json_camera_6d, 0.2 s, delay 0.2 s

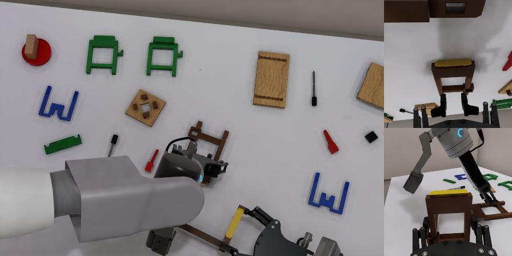R 77 179 909, -90 -41 15, 44 -85 30, 66. L 17 54 982, 18 -15 97, -93 -34 12, 23. Camera 993, 0 -34 -94
{"right": {"position": [0.077, 0.179, 0.909], "rotation": [-0.003, -0.338, -0.941, 0.438, -0.847, 0.303], "gripper": 0.066}, "left": {"position": [0.017, 0.054, 0.982], "rotation": [-0.312, 0.929, 0.199, -0.933, -0.339, 0.123], "gripper": 0.023}}

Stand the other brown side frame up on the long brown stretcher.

{"right": {"position": [0.077, 0.179, 0.909], "rotation": [-0.004, -0.337, -0.941, 0.437, -0.847, 0.302], "gripper": 0.025}, "left": {"position": [0.017, 0.053, 0.984], "rotation": [-0.311, 0.929, 0.200, -0.933, -0.338, 0.120], "gripper": 0.062}}
